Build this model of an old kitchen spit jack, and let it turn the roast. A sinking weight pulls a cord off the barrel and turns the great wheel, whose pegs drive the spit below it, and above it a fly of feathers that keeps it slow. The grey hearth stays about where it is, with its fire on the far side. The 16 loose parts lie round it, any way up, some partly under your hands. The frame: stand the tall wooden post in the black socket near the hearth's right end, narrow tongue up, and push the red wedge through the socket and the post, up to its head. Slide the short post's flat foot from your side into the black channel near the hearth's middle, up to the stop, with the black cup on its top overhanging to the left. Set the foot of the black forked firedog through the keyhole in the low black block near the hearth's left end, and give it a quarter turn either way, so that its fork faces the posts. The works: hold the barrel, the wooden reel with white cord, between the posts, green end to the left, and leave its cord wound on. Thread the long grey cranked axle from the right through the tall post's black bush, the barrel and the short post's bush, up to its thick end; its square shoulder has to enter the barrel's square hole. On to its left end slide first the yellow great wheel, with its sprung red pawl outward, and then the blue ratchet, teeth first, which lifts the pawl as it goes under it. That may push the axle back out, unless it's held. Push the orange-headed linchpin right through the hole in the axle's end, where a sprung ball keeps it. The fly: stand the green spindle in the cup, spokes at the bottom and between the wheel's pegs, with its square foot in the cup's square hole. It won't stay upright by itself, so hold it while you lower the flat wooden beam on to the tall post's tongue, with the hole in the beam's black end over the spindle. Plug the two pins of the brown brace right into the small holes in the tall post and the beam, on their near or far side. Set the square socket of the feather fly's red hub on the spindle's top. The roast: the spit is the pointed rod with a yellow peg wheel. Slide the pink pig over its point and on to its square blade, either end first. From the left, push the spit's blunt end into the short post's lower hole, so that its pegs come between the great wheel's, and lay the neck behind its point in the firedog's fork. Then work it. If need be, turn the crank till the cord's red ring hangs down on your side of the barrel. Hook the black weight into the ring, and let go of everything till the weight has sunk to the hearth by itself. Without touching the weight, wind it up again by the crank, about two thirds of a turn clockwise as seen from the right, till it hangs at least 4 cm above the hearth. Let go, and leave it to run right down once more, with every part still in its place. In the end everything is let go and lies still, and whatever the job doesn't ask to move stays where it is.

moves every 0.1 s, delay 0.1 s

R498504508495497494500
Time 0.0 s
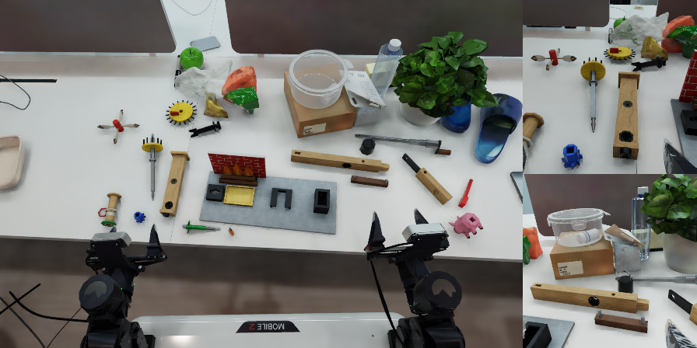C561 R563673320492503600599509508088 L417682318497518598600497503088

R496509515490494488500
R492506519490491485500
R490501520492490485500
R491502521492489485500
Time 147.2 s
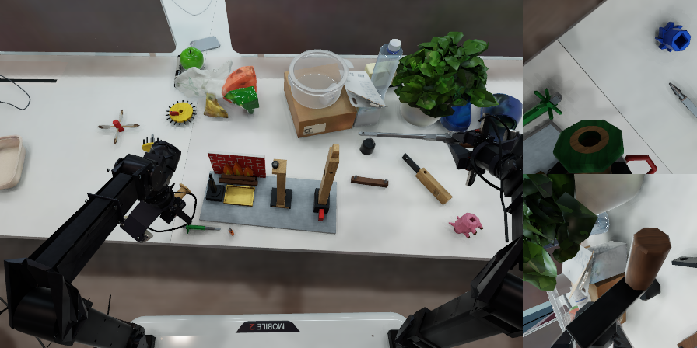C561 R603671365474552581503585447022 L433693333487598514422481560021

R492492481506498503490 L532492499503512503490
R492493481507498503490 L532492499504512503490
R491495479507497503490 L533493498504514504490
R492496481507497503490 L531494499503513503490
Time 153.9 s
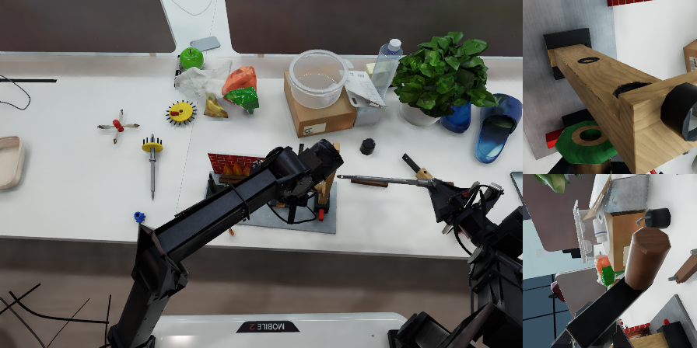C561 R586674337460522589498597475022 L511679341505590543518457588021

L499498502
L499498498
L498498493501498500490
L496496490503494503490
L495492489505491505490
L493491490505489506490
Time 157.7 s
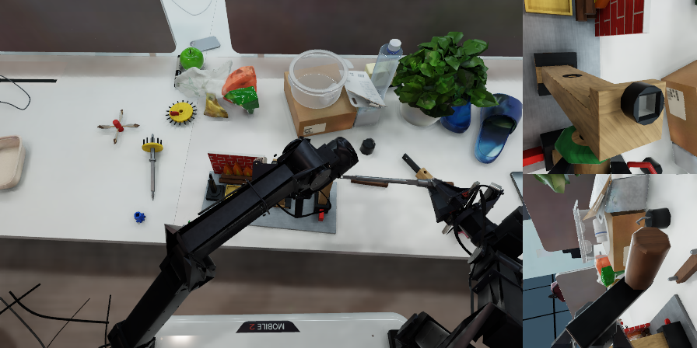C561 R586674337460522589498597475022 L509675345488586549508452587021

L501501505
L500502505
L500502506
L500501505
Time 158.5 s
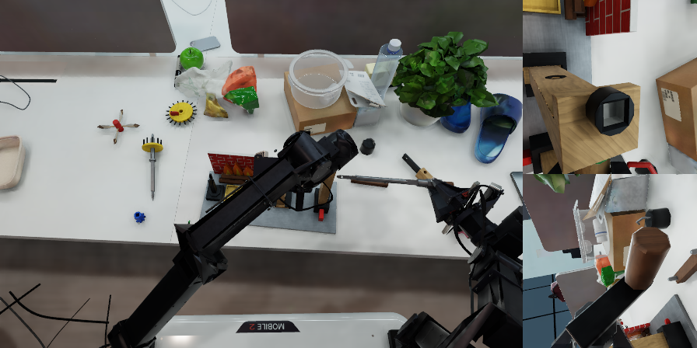C561 R586674337460522589498597475022 L509675348488586549508452587021

hold
hold
hold
hold
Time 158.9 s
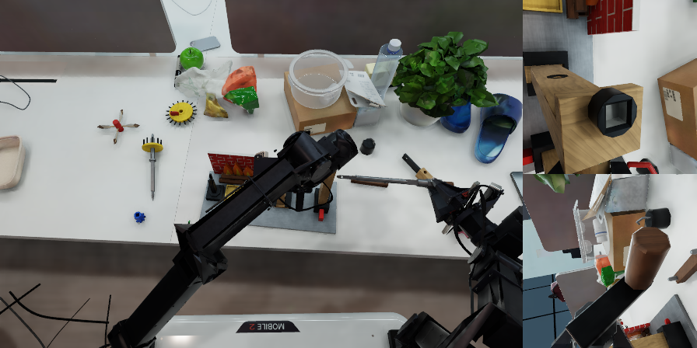C561 R586674337460522589498597475022 L510676348488587548508452588021

hold
L500501499499501500508
L500502498498501501500
hold
hold
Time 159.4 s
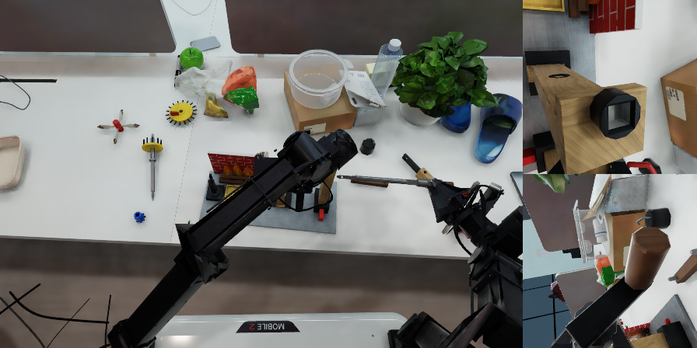C561 R586674337460522589498597475022 L510676348489588547508454588021

hold
hold
hold
hold
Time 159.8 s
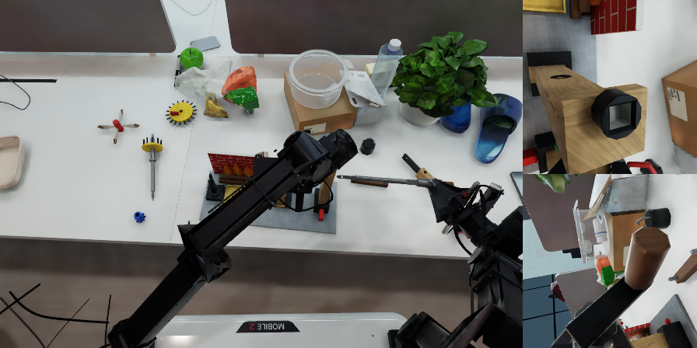C561 R586674337460522589498597475022 L510676348488588547509454588021

R499500500
hold
R498499500
R498499500499500500490
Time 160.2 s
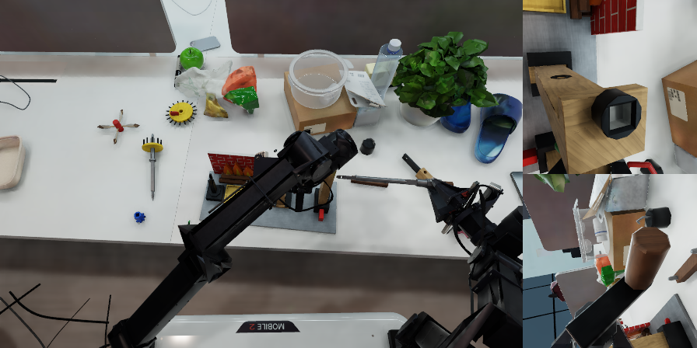C561 R586674337460522589498597476022 L510676348488588547509454588021

R496500500
R494501501
R494501502
R494501502
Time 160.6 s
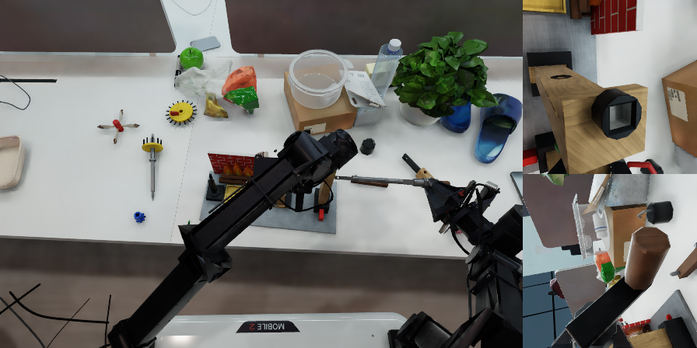C561 R583673337459522588498597475022 L510676348488588546509454589021

R495501501
R497500501
R496501501
R495500501
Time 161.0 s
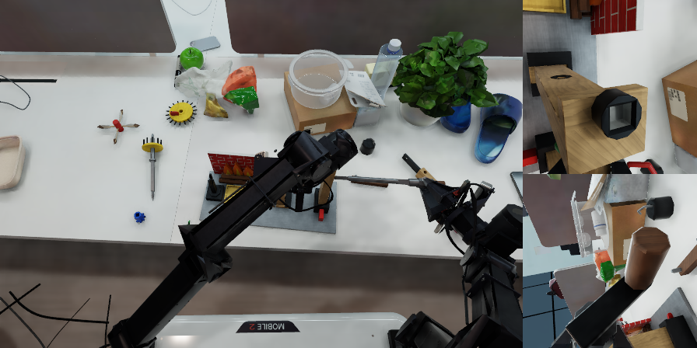C561 R581674337459523588498597474022 L510676348488588546509454589021

R494500502
R494500502
R494501501
R496500501
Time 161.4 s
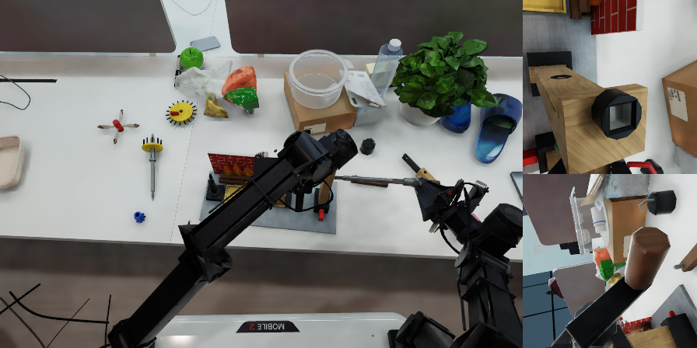C561 R578674338459523588498597474022 L509676348488588546509454589021

R495500501
R494500501
R493500501
R492500501
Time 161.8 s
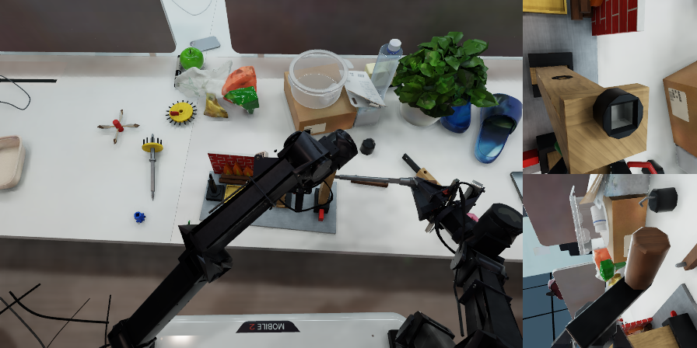C561 R576674338459523589498597474022 L509676347488588546509455589021

R493501502
R496501501
R496500501
R494500501
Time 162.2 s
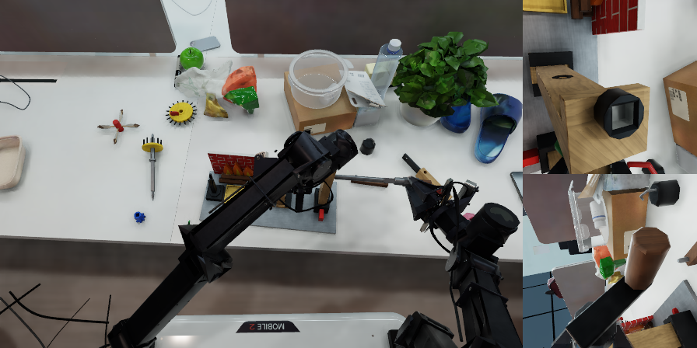C561 R573674338459523588498597474022 L510676347488588546509455589021

R493500501
R493500501501501501490
R493500501
R495500501
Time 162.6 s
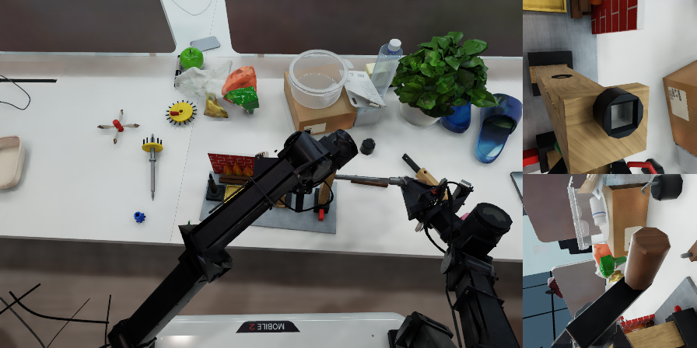C561 R571674339459523588498597474022 L510676347488588546509455589021

R495499502
R494499502
R493499501
R493499501
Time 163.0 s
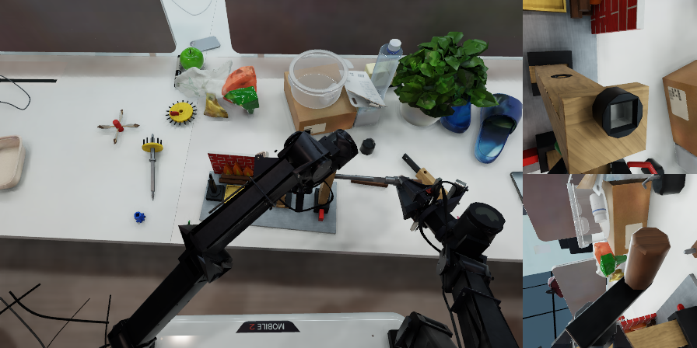C561 R568674339459522588497597474022 L510676347488588546509454589021

R493499501
R495500501
R495500501
R494500501
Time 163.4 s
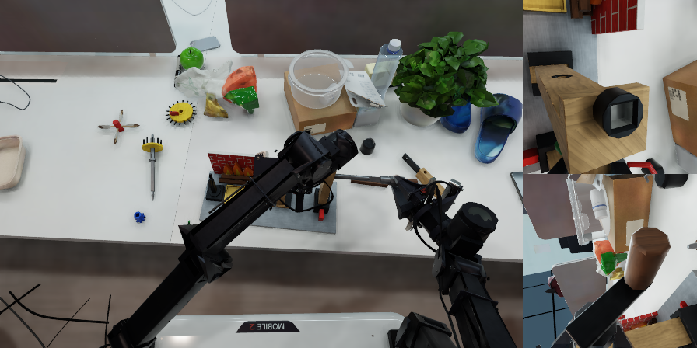C561 R566674339459522588497597474022 L510676347488588546509455589021

R493500501
R493500501
R493500501
R496500501
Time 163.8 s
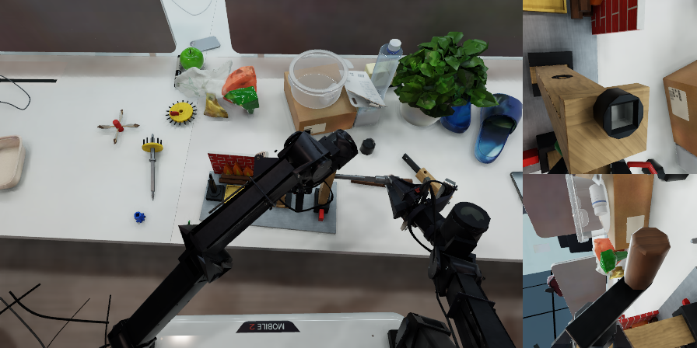C561 R563674340459522588497597474022 L510676347488588546509455589021

R496500501
R494500501
R493500501
R493500501
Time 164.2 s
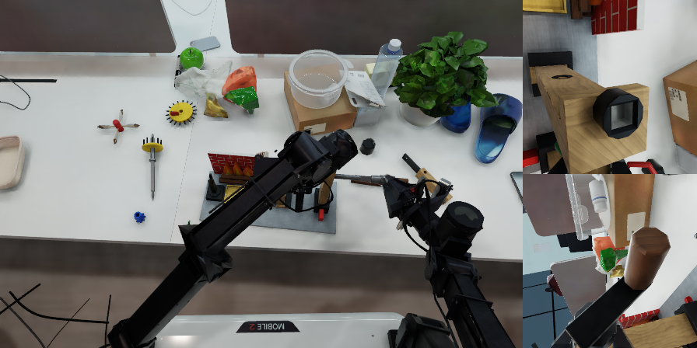C561 R560674340459523588498597474022 L510676347488588546509455589021

R493500501
R496500501
R496500501
R494501501
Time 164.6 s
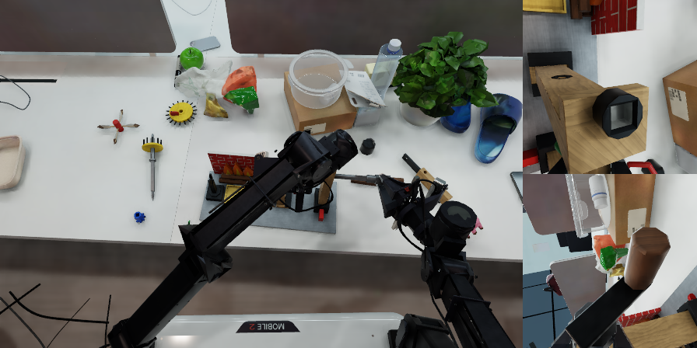C561 R558674340459523588498597474022 L510676347488588546509454589021

R493501501
R493500501
R493500501
R495501501
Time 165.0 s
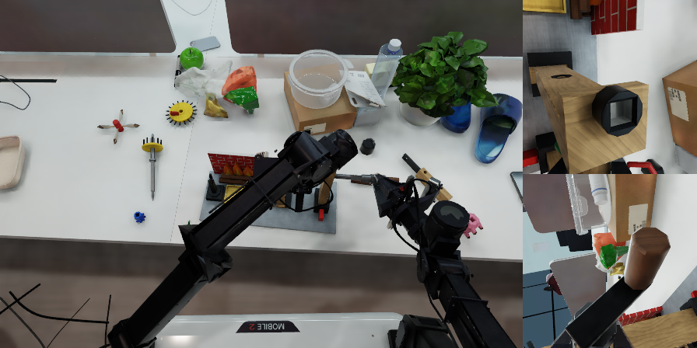C561 R555674341459522589498597474022 L510676348488588546509454589021

R495501501
R493501501
R490501501
R490501500
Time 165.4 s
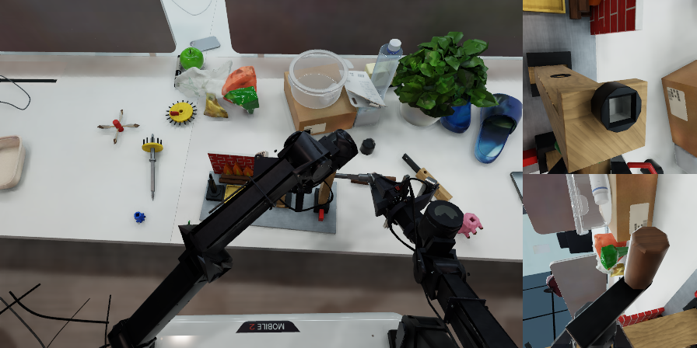C561 R554673341460522589497597474022 L510676348488588547509454588021

R491501500
R494501500
R493501500
R492501500
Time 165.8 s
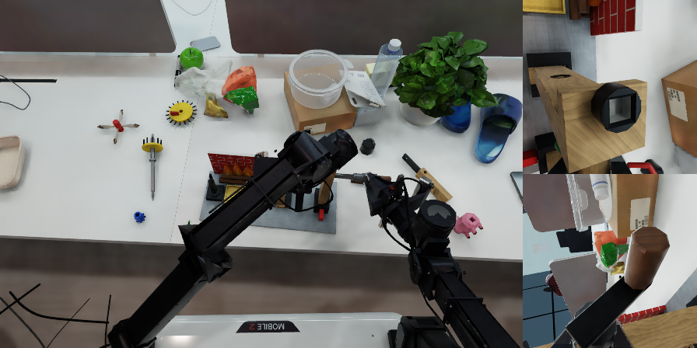C561 R551673341460522589497597474022 L509676348488588547509454588021

R491501501
R491501501
R491501501
R493501500
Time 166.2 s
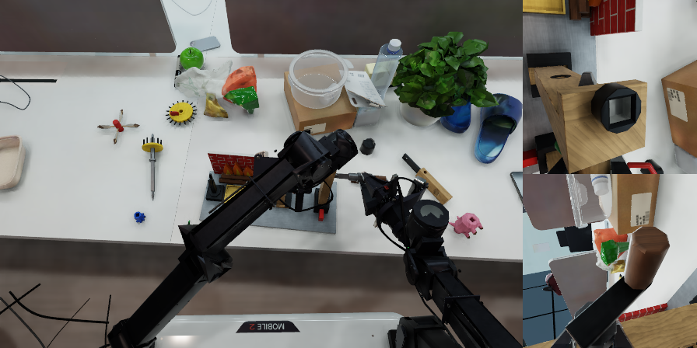C561 R548674342460522589497597475022 L509676348488588547509454588021

R493501500
R492501500
R492501500
R492501501
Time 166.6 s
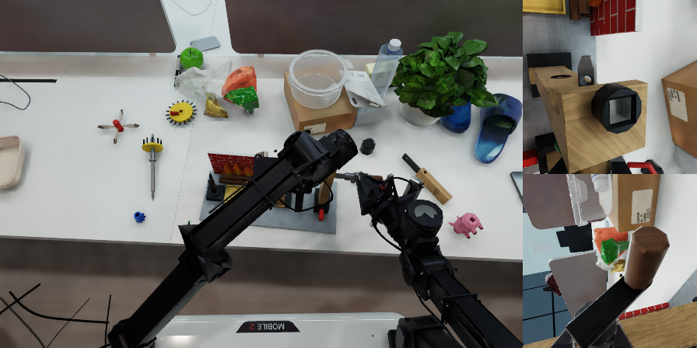C561 R546674342461522589497597475022 L509676348488588547509454588021

R491501501
R492501500
R491501500
R500500500500500500490
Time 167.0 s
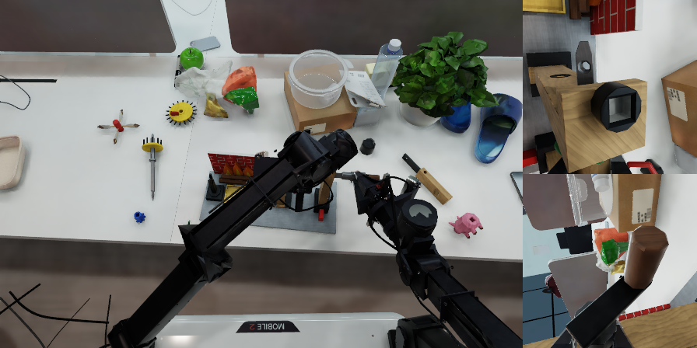C561 R545674343462522590497597475022 L510676348488588547509454588021

R500500500500500500490
hold
hold
R498500500499499500490
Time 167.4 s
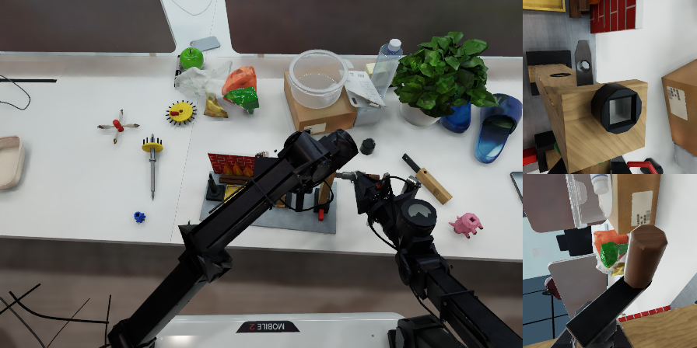C561 R545674343463523590497597475022 L510676348489588547509454588021

R498500500498498500490
R498501500496498501490
R498501500496498501490
R497501499498498501490
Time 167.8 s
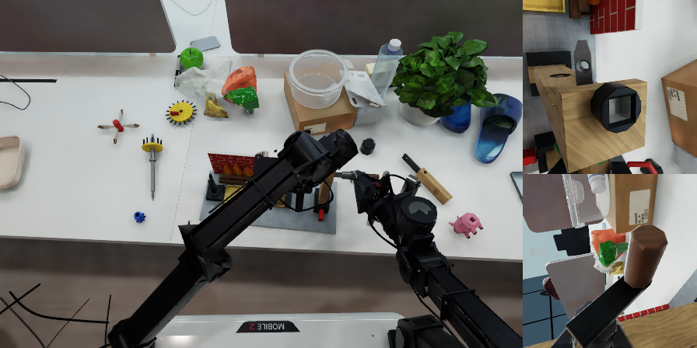C561 R545674343462525589497596472022 L510676348488588547509454588021

R497501498501498500490
R497500498504498500490
R496498498506498499490
R495498500507498499490
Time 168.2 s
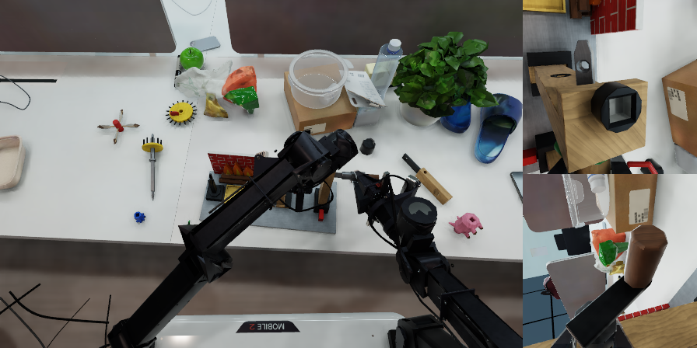C561 R545674343462523590497596473022 L510676347488588547509454588021

R495497501506498499490
R496498501504498499490
R497499500
R497499500499499500490
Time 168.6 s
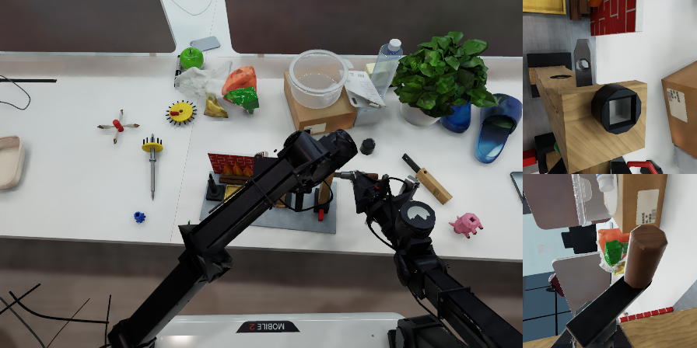C561 R544674343462519590497598478022 L509676348488588547509454588021

R497500499497499500490
R498500499496499500490
R498500499497498500490
R498500499
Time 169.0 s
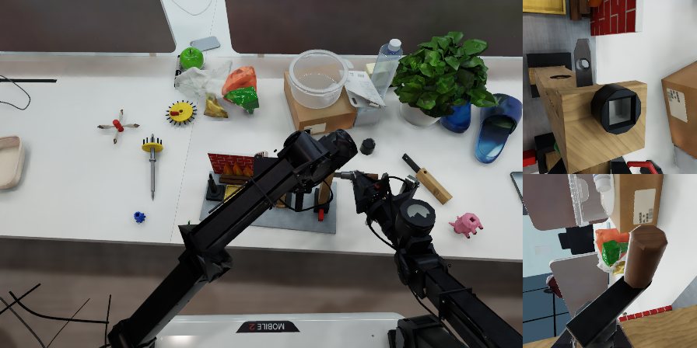C561 R544674343462522590497597475022 L509676348488588547509454588021

R497500499
R497500499
R496500499
R500500500500500500490
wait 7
L500499500
L500498500
L500498500
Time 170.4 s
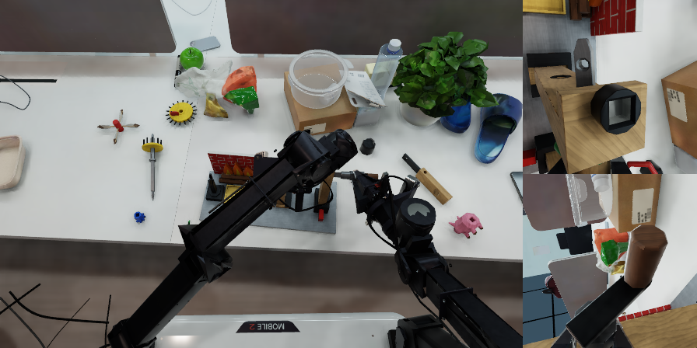C561 R544674343462522590497597475022 L509676348488588547509454588021

hold
L498498501
L498498501
L498498501
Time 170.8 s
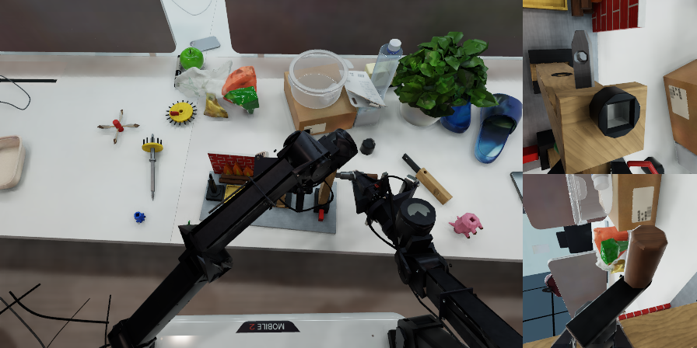C561 R544674343461522589497597475022 L510676347489588546509455589021

L498498501
L498498501
L498499501
L498499501
L498499501
L499499501
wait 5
R498500501
R495500501
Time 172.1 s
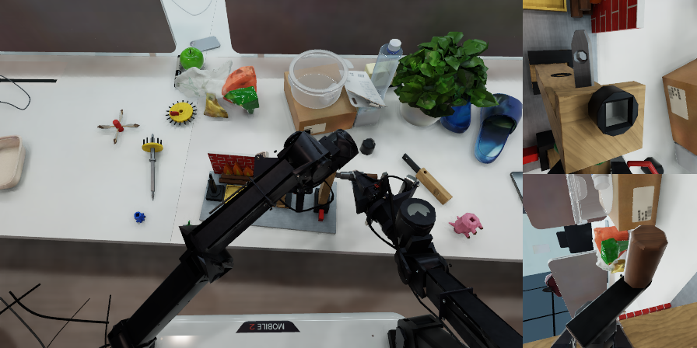C561 R544674343461522590497597475022 L510676347489588546509454588021

R495500501
R494500501
R493500501
R494500501
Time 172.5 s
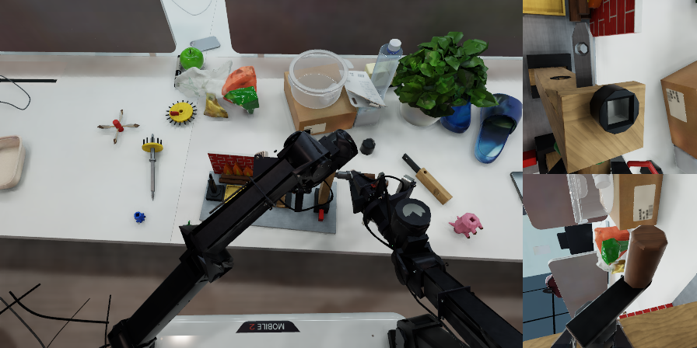C561 R542674343462522590497597475022 L509676348488587547509454588021

R493500501
R492500501
R493501501
R493500501
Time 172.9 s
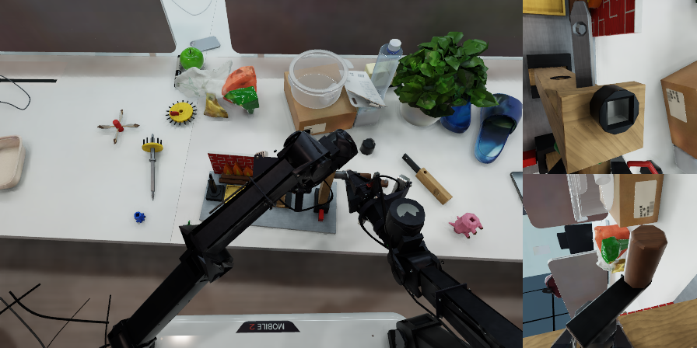C561 R540674344462522590497597475022 L509676348488587547509454588021

R492500501
R494501501
R500500500500500500490
hold
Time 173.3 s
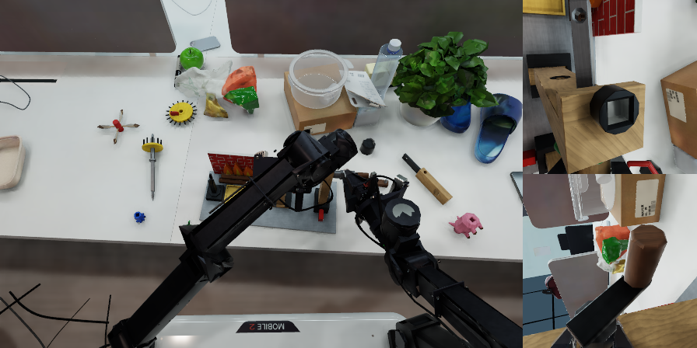C561 R539674344463522591497597476022 L509676348488587547509454588021

hold
hold
R499500500
R498499501498499501490
R497500500496499501490
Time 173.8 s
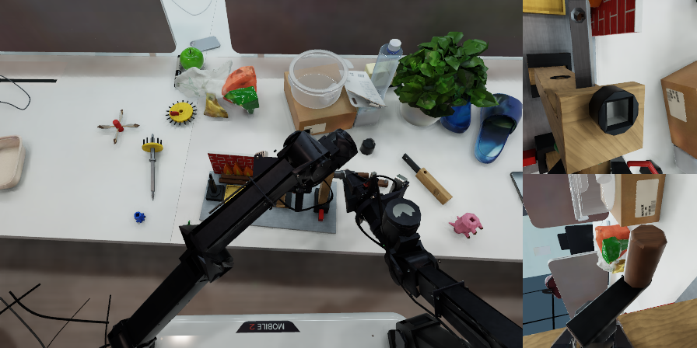C561 R539674344463522590497597476022 L509676348488588547509454588021

R497500500495498501490
R497500499498498501490
R497500498501498500490
R496498499504499500490
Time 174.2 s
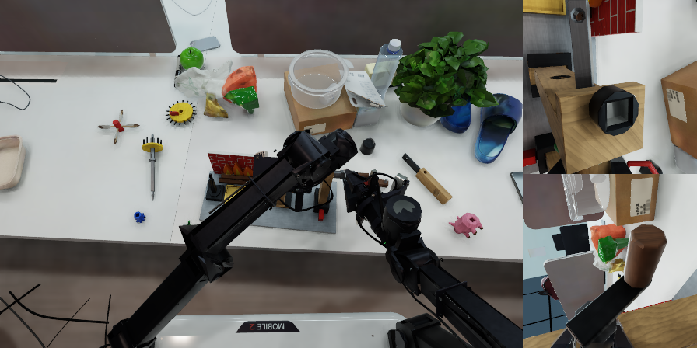C561 R539674344463525589497596472022 L509676348488588547509454588021

R496497499506499500490
R496497500507499500490
R496497501506498499490
R496497502504498500490
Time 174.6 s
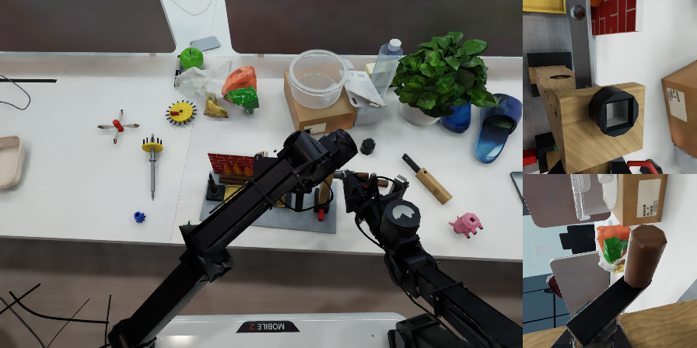C561 R539674344463520591498598478022 L509676348488588547509454588021

R496498501
R497499500499498500490
R498500500496498501490
R498500500496498501490
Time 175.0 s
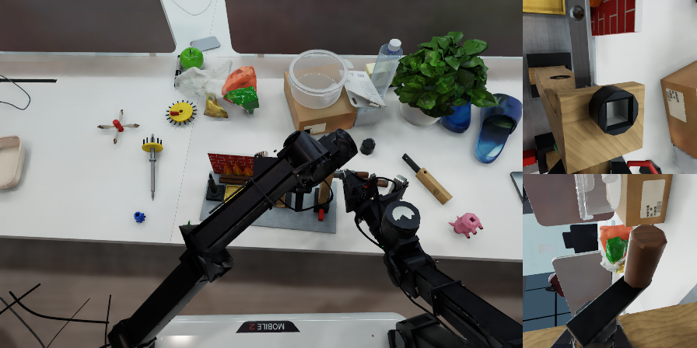C561 R539674344463519591498598479022 L509676348488588547509454588021

R497499499497499501490
R497499499
R497499500
R496499500
